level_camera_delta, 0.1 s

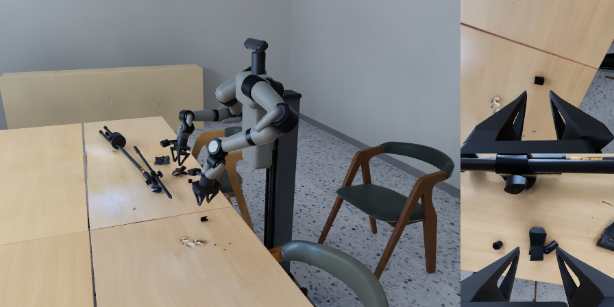R -270 753 1941, -22 97 -13, -51 0 86, 65. L -107 740 1463, -16 97 20, 79 0 62, 40. Base. Camera 832, 0 34 94, 100 0 0

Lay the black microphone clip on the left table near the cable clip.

R496519498500498501499 L497492478504498505501
